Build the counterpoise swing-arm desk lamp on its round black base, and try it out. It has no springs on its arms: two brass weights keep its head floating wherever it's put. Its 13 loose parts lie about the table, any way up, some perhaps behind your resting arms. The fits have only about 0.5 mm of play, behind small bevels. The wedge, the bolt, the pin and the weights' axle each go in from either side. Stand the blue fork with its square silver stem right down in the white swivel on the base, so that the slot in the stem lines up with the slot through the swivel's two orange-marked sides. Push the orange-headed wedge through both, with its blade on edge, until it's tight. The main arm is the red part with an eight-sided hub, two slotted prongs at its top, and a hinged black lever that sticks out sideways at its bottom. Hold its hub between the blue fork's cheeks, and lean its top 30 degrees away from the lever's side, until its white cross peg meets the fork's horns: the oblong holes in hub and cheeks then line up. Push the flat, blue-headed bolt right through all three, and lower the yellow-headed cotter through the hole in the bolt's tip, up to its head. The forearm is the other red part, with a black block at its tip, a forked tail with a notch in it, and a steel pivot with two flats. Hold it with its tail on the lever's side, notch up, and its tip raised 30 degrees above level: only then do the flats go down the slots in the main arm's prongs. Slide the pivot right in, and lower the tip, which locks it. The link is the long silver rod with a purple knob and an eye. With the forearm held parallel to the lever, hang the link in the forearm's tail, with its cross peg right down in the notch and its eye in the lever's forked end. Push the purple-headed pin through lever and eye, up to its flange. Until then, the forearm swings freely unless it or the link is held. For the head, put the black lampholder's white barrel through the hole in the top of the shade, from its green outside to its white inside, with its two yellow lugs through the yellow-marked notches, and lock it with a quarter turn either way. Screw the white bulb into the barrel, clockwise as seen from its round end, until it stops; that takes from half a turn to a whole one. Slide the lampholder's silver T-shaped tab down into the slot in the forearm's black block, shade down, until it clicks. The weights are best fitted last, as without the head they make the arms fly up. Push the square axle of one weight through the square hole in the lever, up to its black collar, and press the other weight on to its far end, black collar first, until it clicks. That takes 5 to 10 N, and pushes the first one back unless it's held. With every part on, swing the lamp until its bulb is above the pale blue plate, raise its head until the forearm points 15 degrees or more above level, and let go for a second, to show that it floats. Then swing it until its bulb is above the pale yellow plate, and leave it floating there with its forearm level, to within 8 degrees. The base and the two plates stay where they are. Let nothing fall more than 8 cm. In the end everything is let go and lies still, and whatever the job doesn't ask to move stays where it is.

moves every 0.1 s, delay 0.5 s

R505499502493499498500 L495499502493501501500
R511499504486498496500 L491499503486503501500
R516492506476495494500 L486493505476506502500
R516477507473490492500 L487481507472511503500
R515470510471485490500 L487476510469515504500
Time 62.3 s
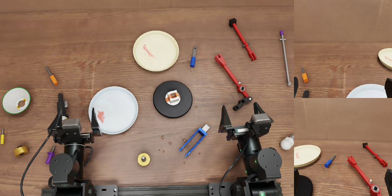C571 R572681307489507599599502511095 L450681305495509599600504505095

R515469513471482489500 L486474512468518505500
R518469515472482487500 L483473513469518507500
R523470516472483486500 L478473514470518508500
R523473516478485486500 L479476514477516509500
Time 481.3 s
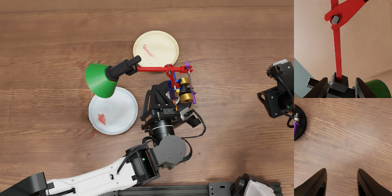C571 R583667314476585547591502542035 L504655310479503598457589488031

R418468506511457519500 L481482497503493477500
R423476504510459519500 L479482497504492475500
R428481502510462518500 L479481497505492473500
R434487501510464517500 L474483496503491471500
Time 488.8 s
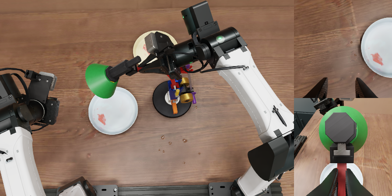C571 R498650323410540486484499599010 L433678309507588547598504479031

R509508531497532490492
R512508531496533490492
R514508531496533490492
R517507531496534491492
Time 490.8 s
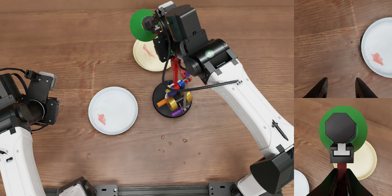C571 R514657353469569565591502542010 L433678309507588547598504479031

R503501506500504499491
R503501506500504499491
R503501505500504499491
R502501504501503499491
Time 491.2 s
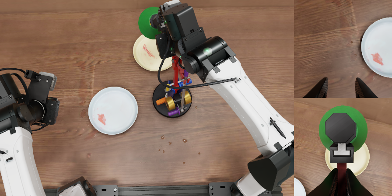C571 R517658354476571567594502533010 L433678309507588547598504479031

R501500502
hold
hold
hold
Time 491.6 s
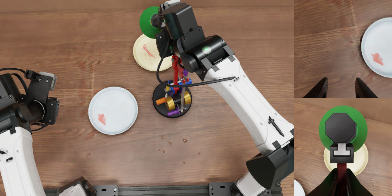C571 R517658354477571567595501531010 L433678309507588547598504479031

hold
hold
hold
hold
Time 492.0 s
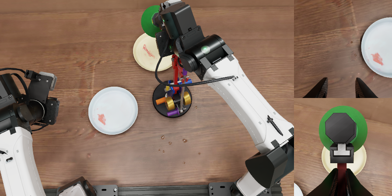C571 R518658355479571568596500529010 L433678309507588547598504479031

hold
hold
R500501500500499500524
R500501500500499500524
R500501499499499500517
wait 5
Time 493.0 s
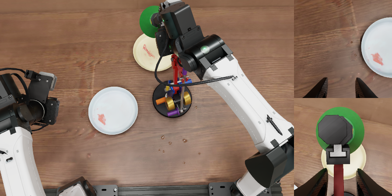C571 R517658355480570568596500528032 L433678309507588547598504479031

R501492491
R503484484
R506474479
R505462476504500503500
R502459481506499504500
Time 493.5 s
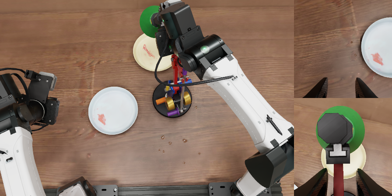C571 R518658355480571568596500528032 L433678309507588547598504479031

R500463488507500505500
R499472494506500504500
R499479495505500503500
R499479495504500503500
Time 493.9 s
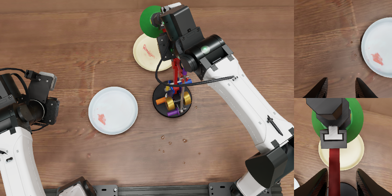C571 R520660351483576563596498529032 L433678309507588547598504479031

R499480495504500503500
R499480496504501503500
R500485497504501503500
R501491499502501502500
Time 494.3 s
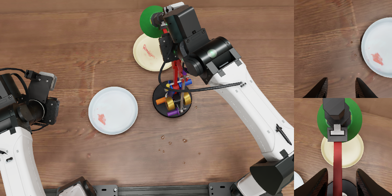C571 R520655349481574565596499529032 L433678309507588547598504479031

R501499501
R500503502
R500504502
R500504502
R500504502
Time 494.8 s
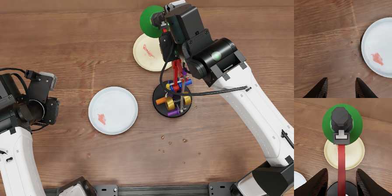C571 R520650347479571567595500530032 L433678309507588547598504479031

R500504502
R500504502
R500504502
R500504502
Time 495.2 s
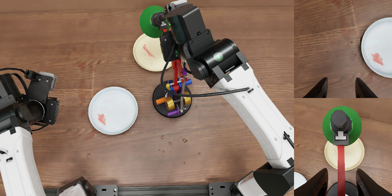C571 R520649347479570568596501529032 L433678309507588547598504479031

R500504501
R507500498
R515495495498500498500
R529496495497500496500
R541495496497500496500
R545492496499499496500
R543492491498497497500
R539498487497496496500
R536505487495496496500
R538511484494495496500
R541512482494495496500
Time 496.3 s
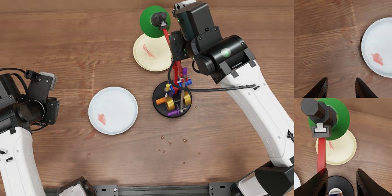C571 R529651348485574565597497526032 L433678309507588547598504479031

R551515475493495496500
R558517470492495496500
R560523463492494497500
R557527459492493498500
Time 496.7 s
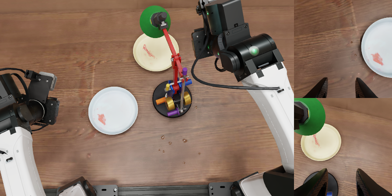C571 R543649347489576564597494524032 L433678309507588547598504479031

R551533453492492499500
R545536450492492500500
R537539448494492502500
R531541448495491503500
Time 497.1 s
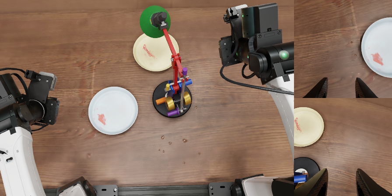C571 R562654342494581559597491522032 L433678309507588547598504479031

R520537456497491504500
R510532466499491504500
R499520480501491504500
R494510489501492504500
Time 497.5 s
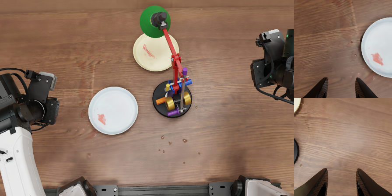C571 R586666326497586550597492521032 L433678309507588547598504479031

R492503495502494503500
R492503495501495503500
R493503495501496503500
R493503495500497503500
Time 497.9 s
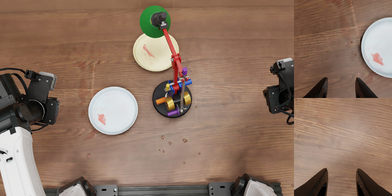C571 R594677314494588547597494523032 L433678309507588547598504479031

R495502496500498502500
R496502497
R498502497
R499501498
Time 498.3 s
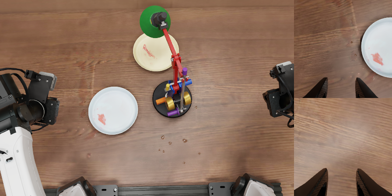C571 R594677314492588547596494526032 L433678309507588547598504479031

hold
hold
hold
hold
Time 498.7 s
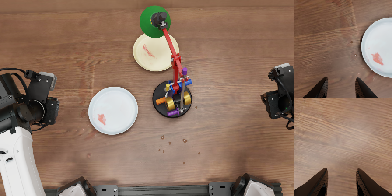C571 R592678313490587548596496528032 L433678309507588547598504479031

hold
hold
hold
hold
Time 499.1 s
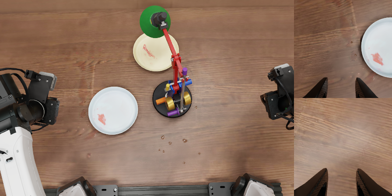C571 R592678312489587548596496528032 L433678309507588547598504479031

hold
hold
hold
hold
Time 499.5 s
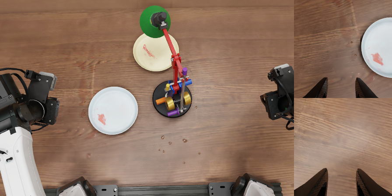C571 R592678312489587548596496528032 L433678309507588547598504479031

done
